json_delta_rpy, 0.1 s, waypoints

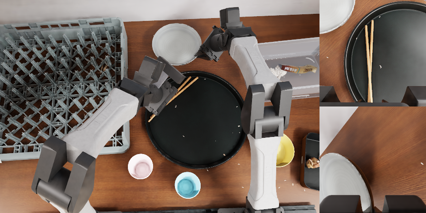R 562 -121 59, 46 33 -83, -45 -72 -53, 5. L 355 31 97, 33 -38 -87, -73 -68 1, 34. Camera 37 17 902, 36 1 -93, -3 -100 -2

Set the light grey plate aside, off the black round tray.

{"right": {"position": {"x": 5.2, "y": 9.7, "z": -31.9}, "rotation": {"roll": 0.4, "pitch": 3.0, "yaw": 1.9}, "grip": 0.00}, "left": {"position": {"x": 17.8, "y": -15.8, "z": -21.1}, "rotation": {"roll": 0.7, "pitch": 0.4, "yaw": 0.0}}}
